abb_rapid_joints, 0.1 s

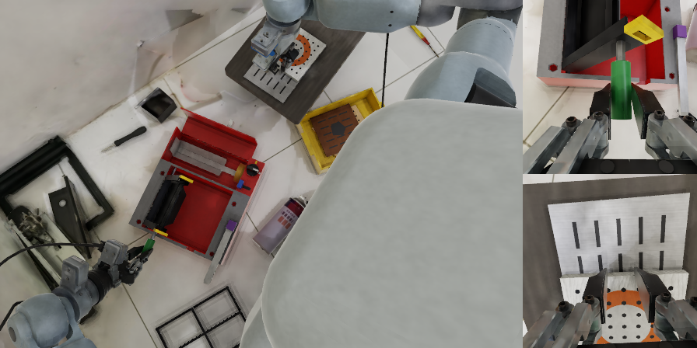R joints -59 28 7 97 -25 -21 -75, 337 -402 186, 0 2 -100, 100 -9 0, 28. L joints 51 -46 -2 -87 2 23 75, 358 162 183, -10 -59 -80, -96 -16 23, 19. Camera 113 39 1200, 11 -17 -98, -85 -53 0
T_ROB_R: MoveAbsJ [-58.8,28.3,6.9,97.3,-24.6,-21.4,-75.1], vmax, fine, tool0;
T_ROB_R: g_MoveTo 27.8;
T_ROB_L: MoveAbsJ [50.9,-45.8,-1.8,-87.2,1.7,23.0,74.6], vmax, fine, tool0;
T_ROB_L: g_MoveTo 18.6;

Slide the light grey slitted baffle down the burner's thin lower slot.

T_ROB_R: MoveAbsJ [-57.8,25.3,4.5,95.7,-22.2,-22.5,-72.6], vmax, fine, tool0;
T_ROB_R: g_MoveTo 27.6;
T_ROB_L: g_MoveTo 0.0;
